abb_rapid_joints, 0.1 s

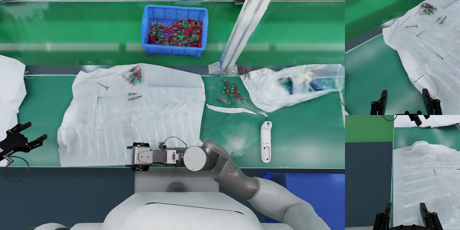R joints 3 24 -56 -121 -4 39 35, 178 159 73, 2 85 -53, 100 -3 -2, 51. L joints 62 41 -58 -105 -29 13 -64, 257 473 102, 61 -44 -66, -57 -82 1, 64. Camera 152 13 854, 21 1 -98, 1 -100 -1
T_ROB_R: MoveAbsJ [2.6,23.5,-56.2,-121.1,-4.2,39.0,35.2], vmax, fine, tool0;
T_ROB_R: g_MoveTo 51.4;
T_ROB_L: MoveAbsJ [61.9,40.7,-57.8,-105.5,-29.0,13.2,-64.5], vmax, fine, tool0;
T_ROB_L: g_MoveTo 64.4;

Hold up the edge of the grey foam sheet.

T_ROB_R: MoveAbsJ [3.4,22.6,-58.1,-120.4,-5.4,39.2,35.5], vmax, fine, tool0;
T_ROB_R: g_MoveTo 50.0;
T_ROB_L: MoveAbsJ [65.6,42.0,-59.6,-104.5,-29.8,11.0,-64.7], vmax, fine, tool0;
T_ROB_L: g_MoveTo 63.6;
